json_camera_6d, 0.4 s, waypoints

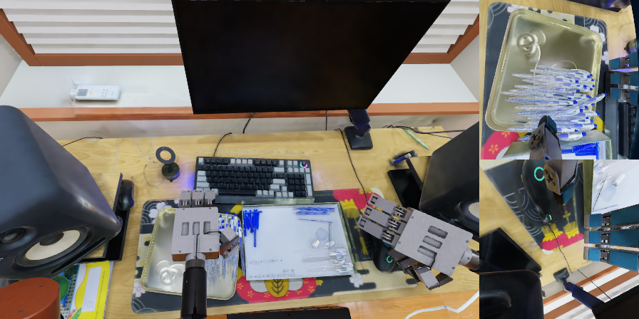R 386 202 638, 17 7 98, 52 84 -15, 41, tips -99 -61 139, -103 -116 138, -76 -132 134, -50 -148 131. L -72 217 652, -6 66 75, -59 -63 51, 135, tips -103 39 146, -152 197 132, -122 214 131, -91 228 130. Camera 722, 5 -49 -87
{"right": {"position": [0.386, 0.202, 0.638], "rotation": [0.838, -0.536, -0.105, 0.520, 0.841, -0.147], "gripper": 0.041, "thumb": [-0.099, -0.061, 0.139], "index": [-0.103, -0.116, 0.138], "middle": [-0.076, -0.132, 0.134], "ring": [-0.050, -0.148, 0.131]}, "left": {"position": [-0.072, 0.217, 0.652], "rotation": [-0.806, 0.409, -0.427, -0.589, -0.629, 0.508], "gripper": 0.135, "thumb": [-0.103, 0.039, 0.146], "index": [-0.152, 0.197, 0.132], "middle": [-0.122, 0.214, 0.131], "ring": [-0.091, 0.228, 0.130]}}

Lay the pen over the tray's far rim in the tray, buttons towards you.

{"right": {"position": [0.386, 0.202, 0.639], "rotation": [0.837, -0.537, -0.104, 0.521, 0.841, -0.146], "gripper": 0.043, "thumb": [-0.099, -0.061, 0.139], "index": [-0.103, -0.116, 0.138], "middle": [-0.076, -0.132, 0.134], "ring": [-0.050, -0.147, 0.131]}, "left": {"position": [-0.070, 0.226, 0.657], "rotation": [-0.791, 0.434, -0.432, -0.610, -0.617, 0.497], "gripper": 0.136, "thumb": [-0.103, 0.040, 0.146], "index": [-0.152, 0.197, 0.132], "middle": [-0.122, 0.214, 0.131], "ring": [-0.091, 0.227, 0.130]}}
